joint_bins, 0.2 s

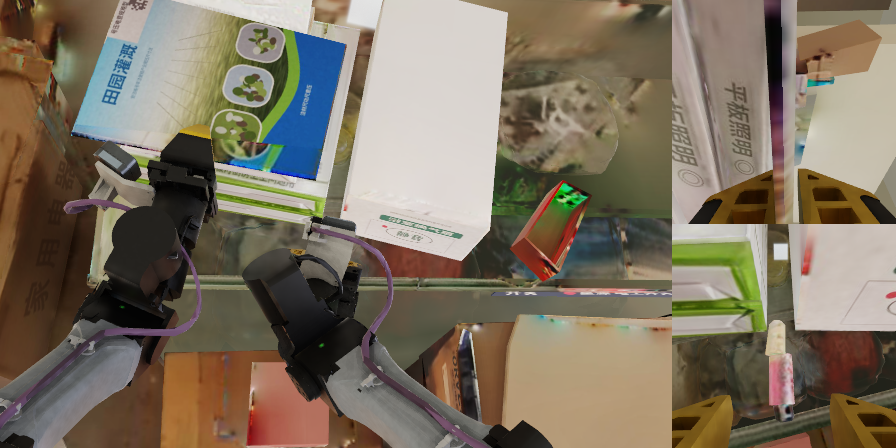R joints 35 107 60 -5 35 36, 411 -91 68, 74 -20 -65, -24 -97 1, 46. L joints -24 111 61 49 -12 -90, 517 60 212, 98 -21 -2, 2 0 100, 4. Camera 148 -8 856, 37 -12 -92, -5 -99 11

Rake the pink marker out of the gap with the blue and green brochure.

128 128 128 128 128 128 122 128 127 127 130 128 127 0
